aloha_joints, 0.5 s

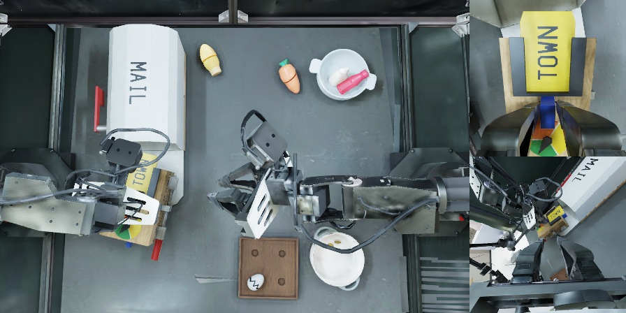R joints 2 -8 22 -22 19 70, 0 24 270, 8 84 -54, 67 -44 -59, 26. L joints -8 -13 35 7 68 -88, -17 204 139, 11 -3 -99, -23 -97 0, 16. Camera -8 0 851, 11 -1 -99, 0 -100 1
[-0.133, -0.236, 0.609, 0.120, 1.179, -1.534, 0.26, 0.030, -0.135, 0.388, -0.379, 0.330, 1.216, 0.42]

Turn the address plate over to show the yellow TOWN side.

[-0.126, -0.236, 0.586, 0.137, 1.205, -1.770, 0.00, 0.031, -0.137, 0.369, -0.380, 0.337, 1.221, 0.43]
